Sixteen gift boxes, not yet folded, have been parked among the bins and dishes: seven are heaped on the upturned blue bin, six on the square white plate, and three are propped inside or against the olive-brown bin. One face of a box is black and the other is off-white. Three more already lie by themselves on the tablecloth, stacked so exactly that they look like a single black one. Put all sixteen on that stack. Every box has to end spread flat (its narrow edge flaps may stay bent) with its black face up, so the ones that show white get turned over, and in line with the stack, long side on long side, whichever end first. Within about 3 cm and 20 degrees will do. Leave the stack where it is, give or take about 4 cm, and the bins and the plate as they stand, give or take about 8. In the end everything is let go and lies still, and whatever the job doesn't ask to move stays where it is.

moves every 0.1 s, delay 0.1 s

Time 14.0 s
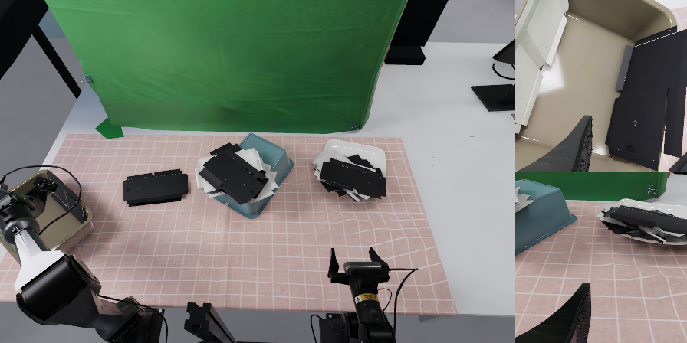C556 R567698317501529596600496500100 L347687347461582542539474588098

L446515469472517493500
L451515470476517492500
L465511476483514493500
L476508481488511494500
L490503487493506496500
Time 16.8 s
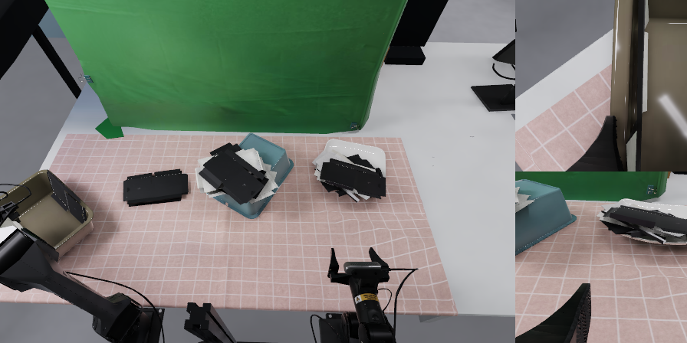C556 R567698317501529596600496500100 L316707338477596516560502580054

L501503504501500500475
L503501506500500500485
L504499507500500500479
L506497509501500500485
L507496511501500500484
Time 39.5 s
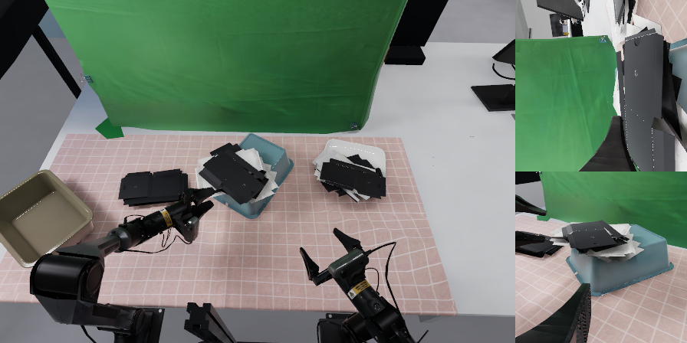C556 R540679317452514586587500549100 L471693356577520560486598486058

hold
L507503503
L513505506500499501500
L519506511
L520506516500497501500
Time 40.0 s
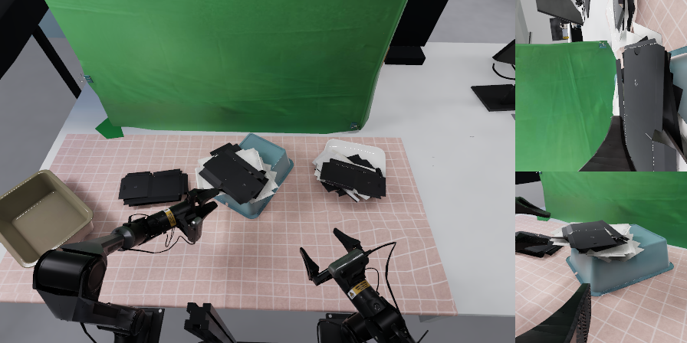C556 R540679317452514586587500549100 L476694357579520559486598486058

L517505518500497501500
L514503517500497501500
L511502515501497502500
L510502514501497502500
L510502514
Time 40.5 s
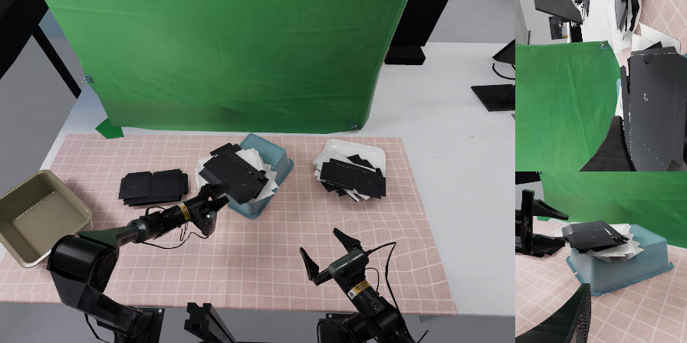C556 R540679317452514586587500549100 L484695362578520559485598486058

L509501513
L505501510
L502501507
L499502505500498500495
L498502504500498500495
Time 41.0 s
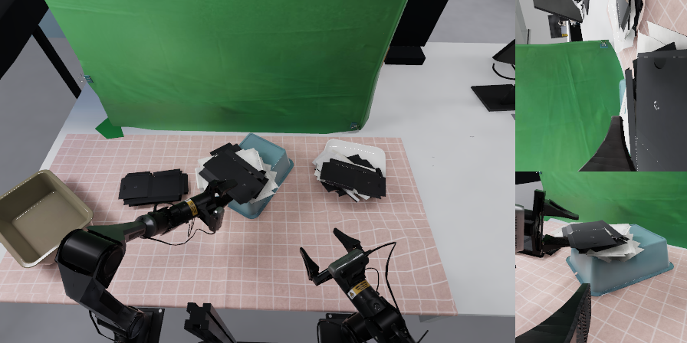C556 R540679317452514586587500549100 L487696365577521560485598486056

L497502503500498498478
L497501502501498496481
L497501501501498494472
L497502501500498492480
L496502500499498492481
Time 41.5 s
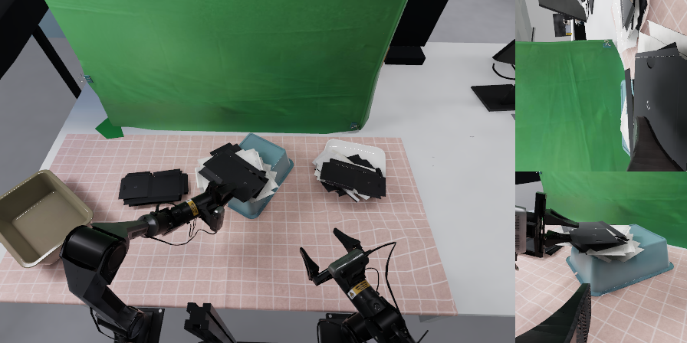C556 R540679317452514586587500549100 L488697365578516560491598485016

L495501500499498492490
L493495498500498494492
L491491498500498497500
L487480495502498499500
L483469492504498499500
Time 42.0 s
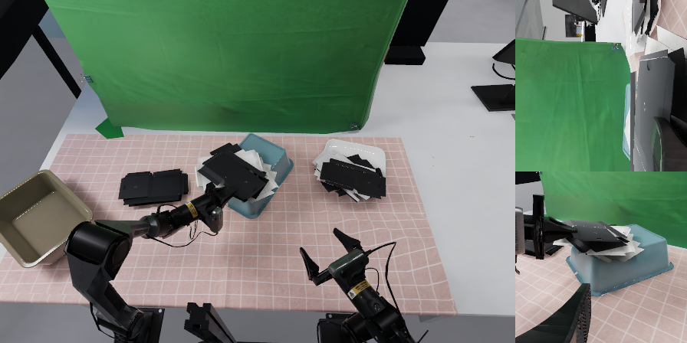C556 R540679317452514586587500549100 L487694365579511561498599485000

L483468491505499500500
L485472491504499501500
L489485494502499502500
L492495496
L494501498
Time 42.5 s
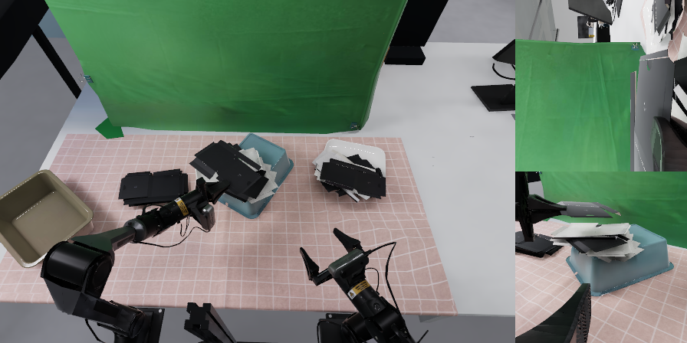C556 R540679317452514586587500549100 L483683362579506561499600491000

L494502499
L494502499
L495501499
L496501500
L497501500
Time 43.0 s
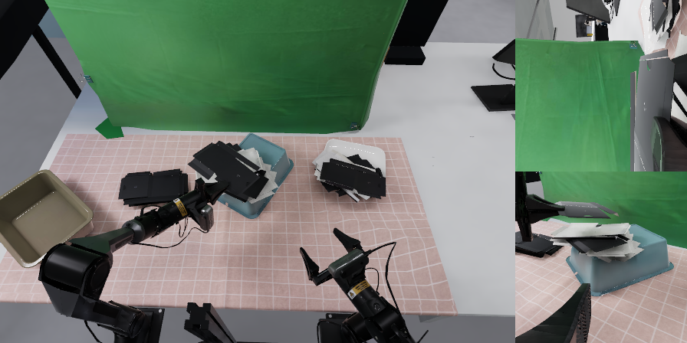C556 R540679317452514586587500549100 L482683362579507561498600491000

hold
hold
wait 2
L494499501501497500500
L487498502502494500500
L469497505503486501500
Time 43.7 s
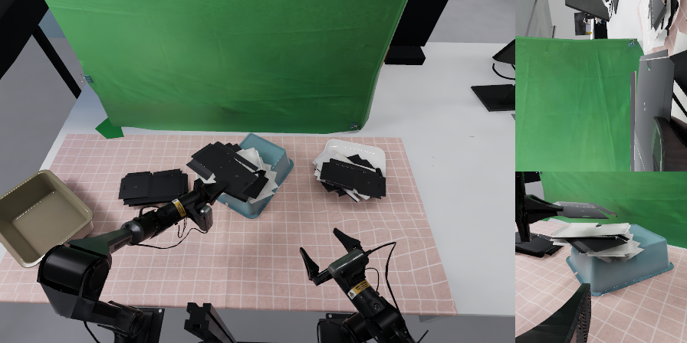C556 R540679317452514586587500549100 L481684362578508562498600491000

L453494508504479501500
L439494511505473501500
L432494512505470502500
L429499514503469503500
L428503514502469504500
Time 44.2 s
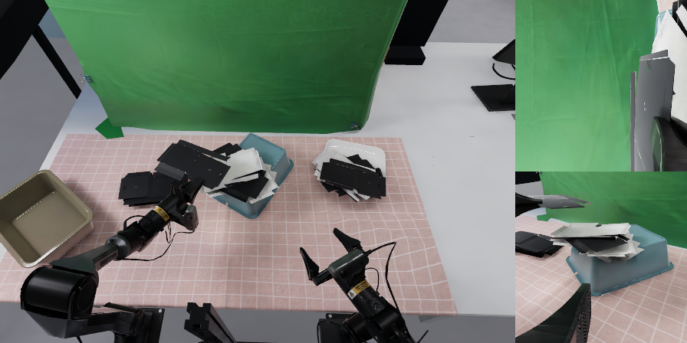C556 R540679317452514586587500549100 L460682365555505583498600495000

L432512516498470504500
L436520517495472505500
L448533519491476505500
L458545521487480506500
L471553522485484506500
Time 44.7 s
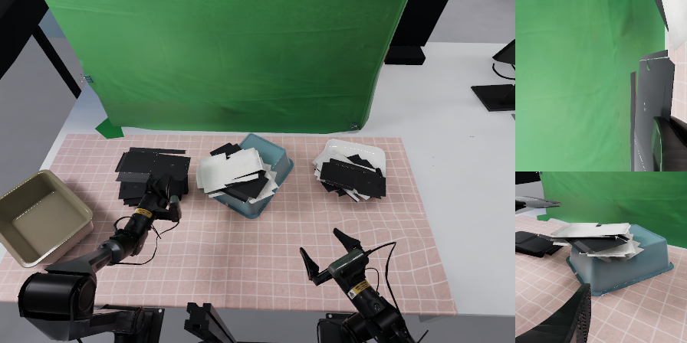C556 R540679317452514586587500549100 L433692373517515597493599486000

L479553522485487506500
L486541518488491505500
L493529514492495504500
L498515509496497503500
L501506507
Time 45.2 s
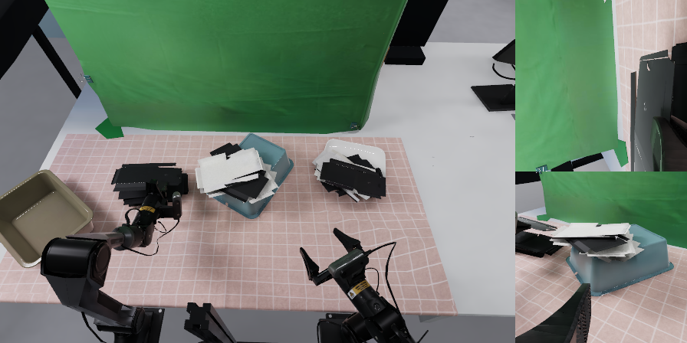C556 R540679317452514586587500549100 L427708378503532595489594469000

L501502505
L501500504
L502500504
L502500504
L502500503
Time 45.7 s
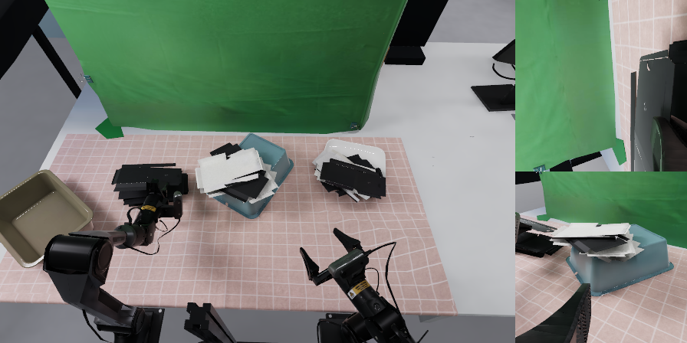C556 R540679317452514586587500549100 L427708378502532595489594468000

L501501502
hold
hold
hold
hold
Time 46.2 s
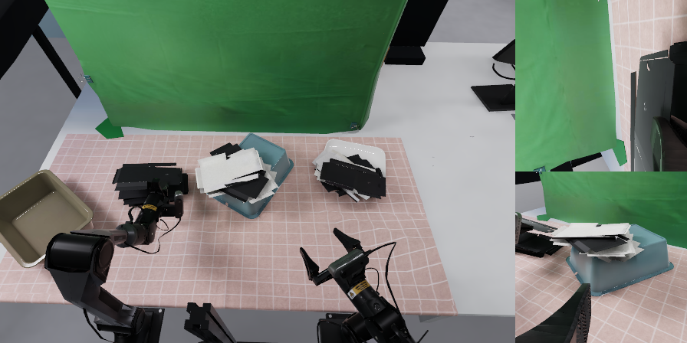C556 R540679317452514586587500549100 L427709379502532595489594468000

L500503500
L500506500
L500512501499500500500
L500516502499500499500
L500515501
L500511501
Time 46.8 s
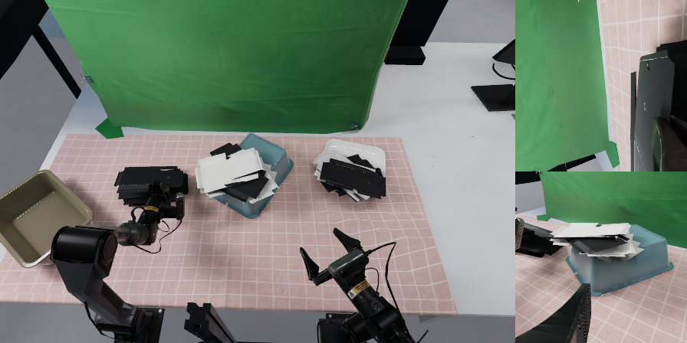C556 R540679317452514586587500549100 L427715379502536593488593465000

L500505501499500499530
L500503500497500499530
L499506495487499498520
L499509490479498497500
L498503477480497496500
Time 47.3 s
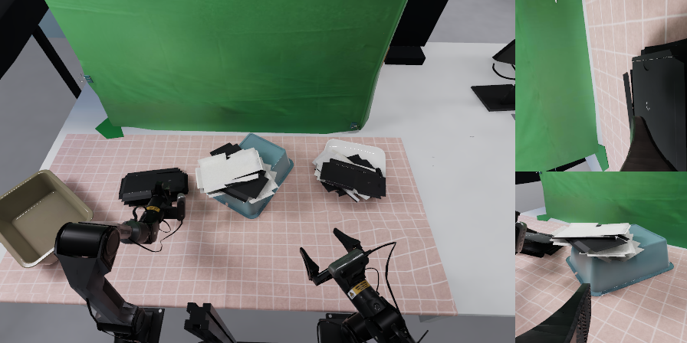C556 R540679317452514586587500549100 L427718378502546589489588454029

L497496466485497497500
L498491463492498498500
L499492462497499499500
L504494472500500499500
L509495482502501498500
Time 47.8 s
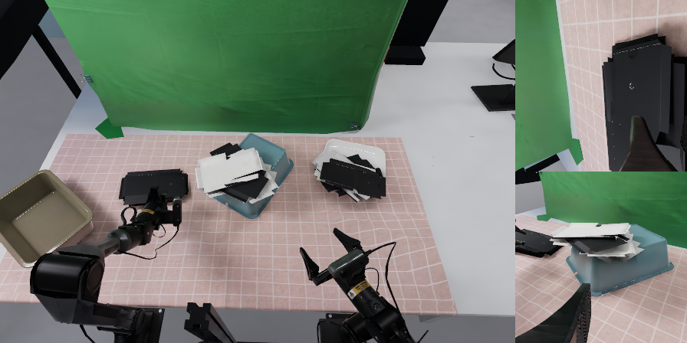C556 R540679317452514586587500549100 L427714366501555583493583445029

L521491487507502497508
L530485487511503496508
L539478486515504496511
L544474484517504495508
L547472483518504496512
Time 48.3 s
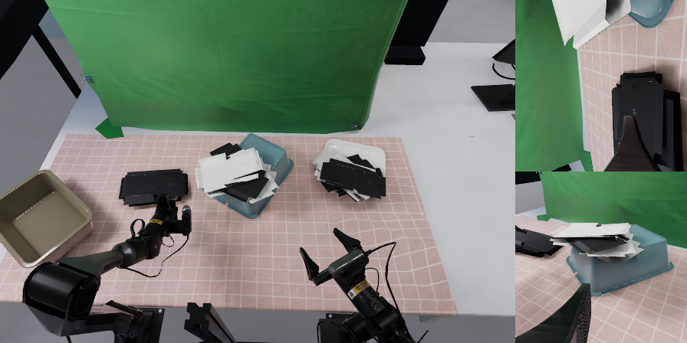C556 R540679317452514586587500549100 L442709361510544589494590457044

L547472483518503496508
L541474485516502498509
L535478486513500499506
L524484490510499500505
L517487494508498499500
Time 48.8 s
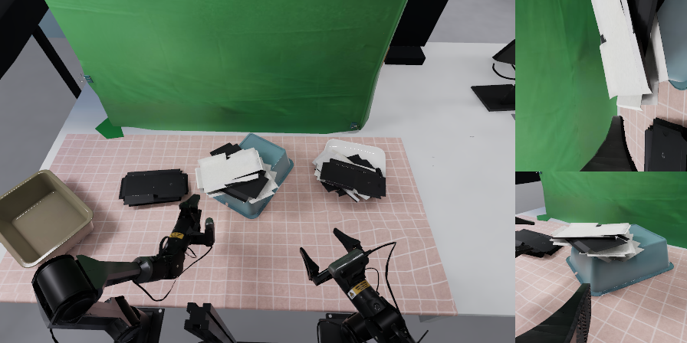C556 R540679317452514586587500549100 L460700355516525596496597476058

L507491498505499499500
L502494500503499500500
L499497501
L499497501
L499497501
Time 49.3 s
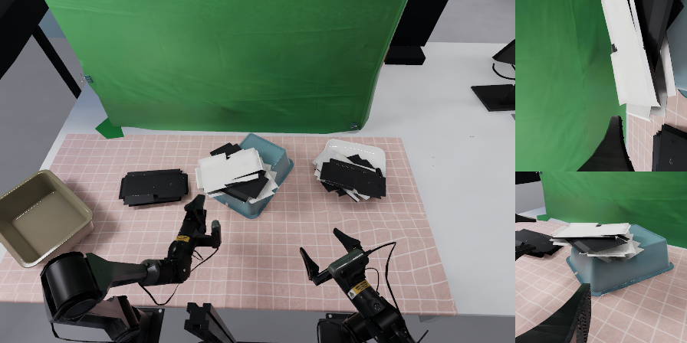C556 R540679317452514586587500549100 L463698354516521596496598479059

L499497501
L499498500
hold
hold
hold
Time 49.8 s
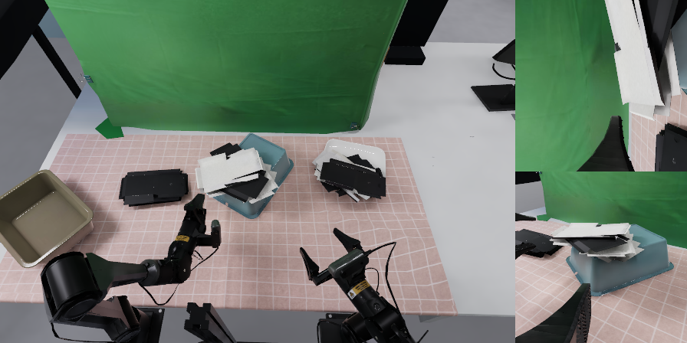C556 R540679317452514586587500549100 L462697354515520597497598480059

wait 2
L498501503
L496502506500501500500
L490504514500502500500
L487505519499504499500
L486508521498506500500
L487510521497507500500
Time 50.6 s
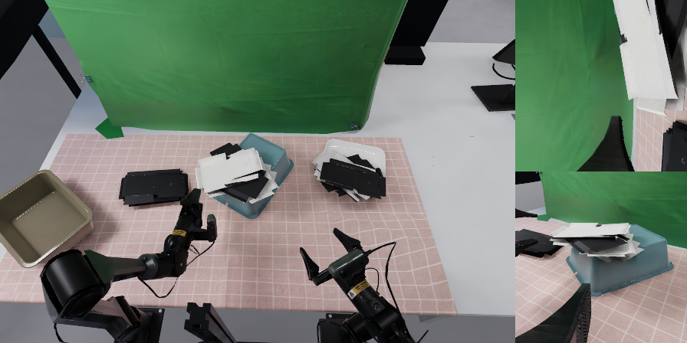C556 R540679317452514586587500549100 L459697360516518597497598482059

L490510516497506500500
L494508511497505500500
L498505506498503500500
L500503503
L500502501
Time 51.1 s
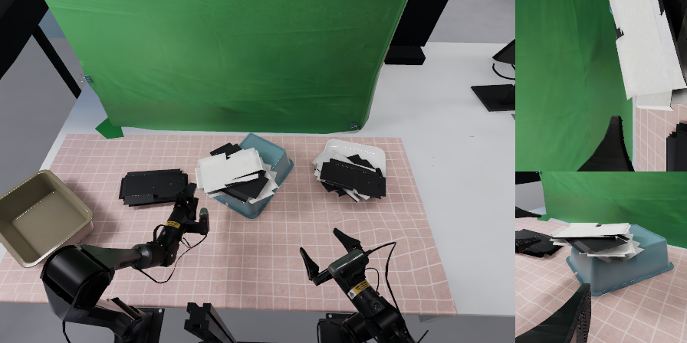C556 R540679317452514586587500549100 L455699365521520596495598480059

L500502501
hold
hold
hold
hold
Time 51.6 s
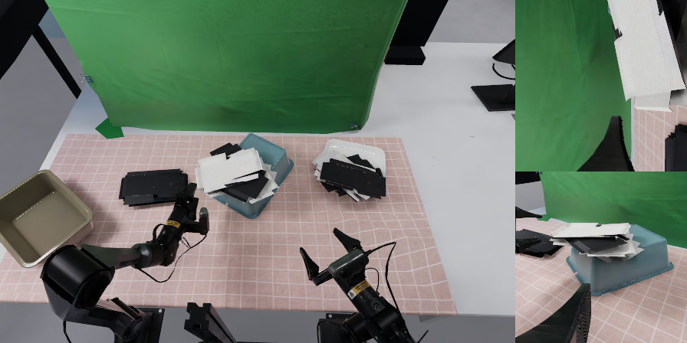C556 R540679317452514586587500549100 L455700365521521595496598479059

hold
hold
L501501506
L502502511
L503501515
L504500517
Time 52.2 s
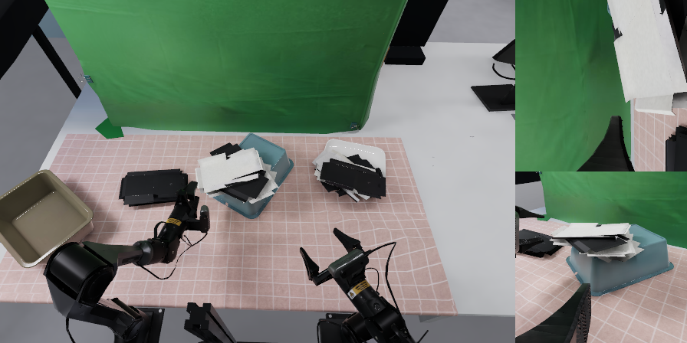C556 R540679317452514586587500549100 L456700368521521595496598479059

L504500517
L504500516
L504500516
L504500516
L503500513
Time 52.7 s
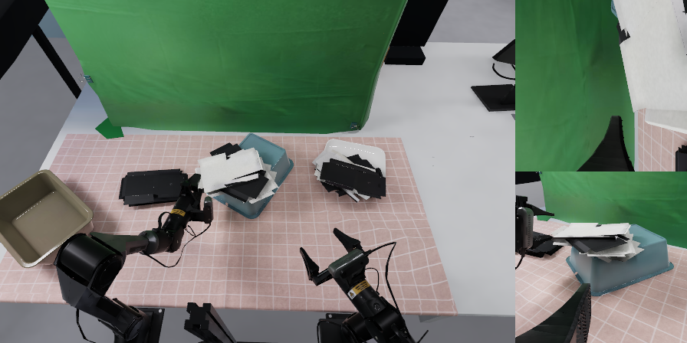C556 R540679317452514586587500549100 L458700376521521595496598479059

L502501510
L501501505500500499500
L501501502
L501501501501500498480
L500501501502500497480
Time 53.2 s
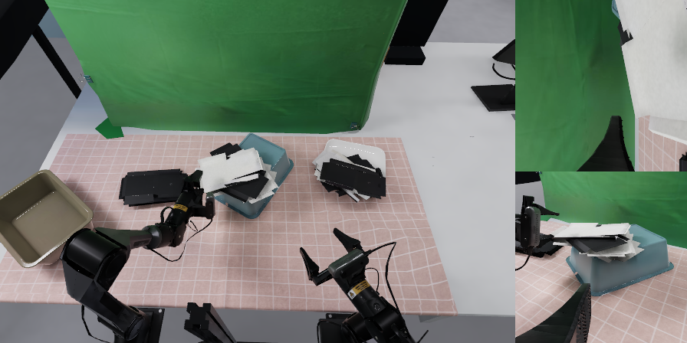C556 R540679317452514586587500549100 L458701378522522595496598478054

L500500501504499495471
L500499501505499493480
L499499500505499492477
L499500498505499491485
L498497496504499493489
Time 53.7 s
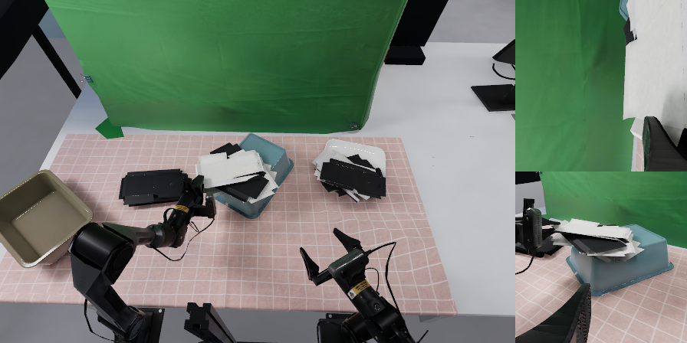C556 R540679317452514586587500549100 L459702379522516596506598482003

L498493494503499496500
L497481489504500500500
L496471484506500503500
L495466483507500504500
L496470482506500505500
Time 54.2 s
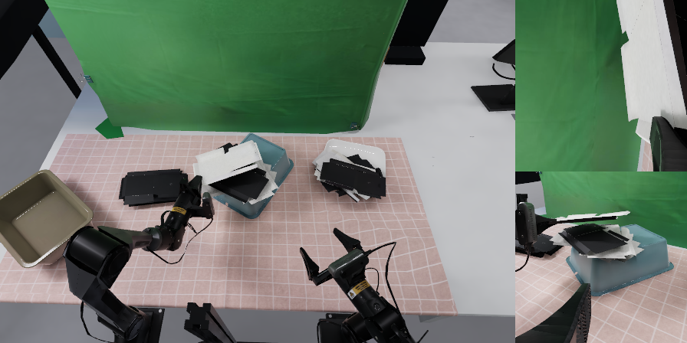C556 R540679317452514586587500549100 L458695376523510597507599488001

L496482487503500504500
L497492491
L498498495
L499499496
L499499496
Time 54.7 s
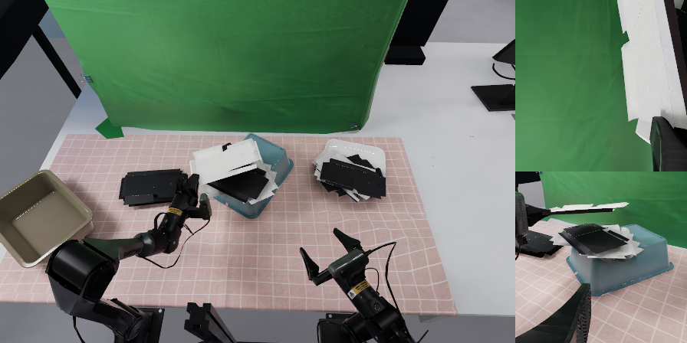C556 R540679317452514586587500549100 L457691374523508597504599491001

L498498496
L499499497
L500500498
hold
hold
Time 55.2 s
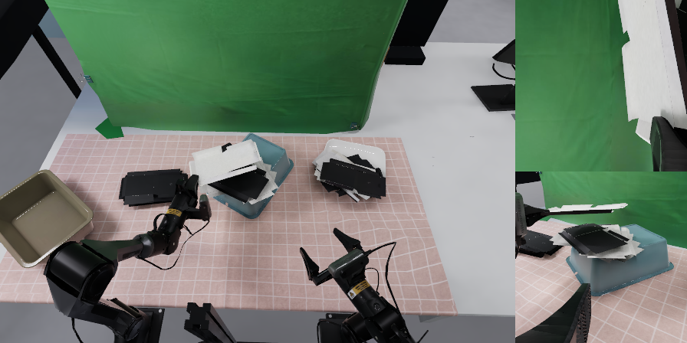C556 R540679317452514586587500549100 L457690373522508597504599491001

hold
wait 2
L497500501499498494500
L495500502498496487500
L490502504495491471500
L486504506493487459500
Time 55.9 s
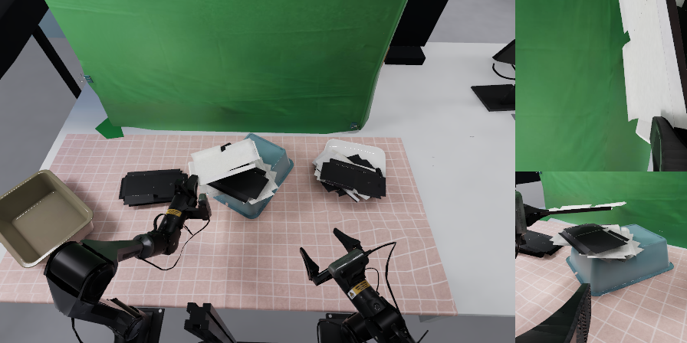C556 R540679317452514586587500549100 L456690373520508598516598489001

L482508508492483447500
L480509510492480441500
L480508512495479437500
L480507512498478436500
L480508512501477436500
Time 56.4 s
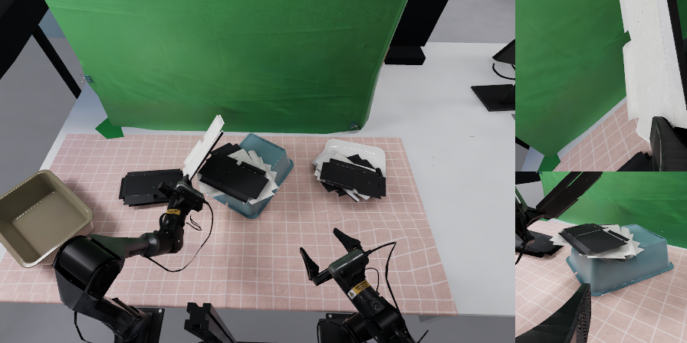C556 R540679317452514586587500549100 L449693376501513599577563491001

L480509511504477437500
L481510511507476437500
L481511510509475438500
L483513510512475439500
L483514509514475440500
